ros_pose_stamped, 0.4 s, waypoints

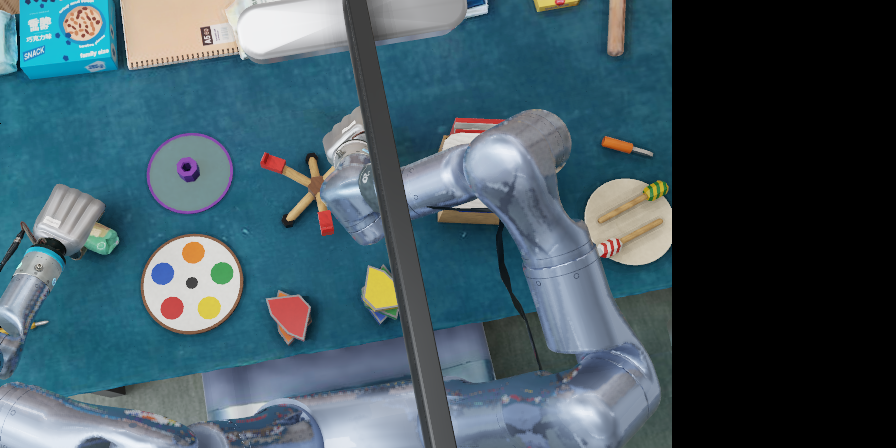R 375 -66 156, -37 -23 -90, 88 24 -42, 31, tips -10 101 119, -23 124 146, -30 85 92, -45 83 82, -60 78 70. L 393 404 22, 1 1 -100, 88 -47 0, 38, tips -2 91 119, 16 122 145, 19 66 66, 34 65 59, 50 71 53. Camera -5 43 1221, 28 -4 -96, -15 -99 0
right_pose: {position: {x: 0.3751, y: -0.0662, z: 0.1557}, orientation: {x: -0.580, y: -0.783, z: 0.208, w: 0.079}}
right_gripper: {position: 0.0308}
right_thumb: {thumb_x: -0.0098, thumb_y: 0.1011, thumb_z: 0.1194}
right_index: {index_x: -0.0229, index_y: 0.1240, index_z: 0.1459}
right_middle: {middle_x: -0.0295, middle_y: 0.0848, middle_z: 0.0921}
right_ring: {ring_x: -0.0450, ring_y: 0.0828, ring_z: 0.0820}
right_little: {little_x: -0.0600, little_y: 0.0779, little_z: 0.0703}
left_pose: {position: {x: 0.3928, y: 0.4036, z: 0.0216}, orientation: {x: -0.858, y: -0.513, z: -0.006, w: 0.002}}
left_gripper: {position: 0.0375}
left_thumb: {thumb_x: -0.0018, thumb_y: 0.0910, thumb_z: 0.1190}
left_index: {index_x: 0.0157, index_y: 0.1219, index_z: 0.1446}
left_middle: {middle_x: 0.0187, middle_y: 0.0655, middle_z: 0.0663}
left_ring: {ring_x: 0.0338, ring_y: 0.0655, ring_z: 0.0591}
left_little: {little_x: 0.0499, little_y: 0.0712, little_z: 0.0532}

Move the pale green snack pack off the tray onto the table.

right_pose: {position: {x: 0.3751, y: -0.0660, z: 0.1557}, orientation: {x: -0.580, y: -0.783, z: 0.207, w: 0.080}}
right_gripper: {position: 0.0373}
right_thumb: {thumb_x: -0.0096, thumb_y: 0.1016, thumb_z: 0.1186}
right_index: {index_x: -0.0229, index_y: 0.1229, index_z: 0.1456}
left_pose: {position: {x: 0.3923, y: 0.4050, z: 0.0212}, orientation: {x: -0.858, y: -0.514, z: -0.006, w: 0.002}}
left_gripper: {position: 0.0690}
left_thumb: {thumb_x: -0.0013, thumb_y: 0.0887, thumb_z: 0.1223}
left_index: {index_x: 0.0153, index_y: 0.1271, index_z: 0.1456}
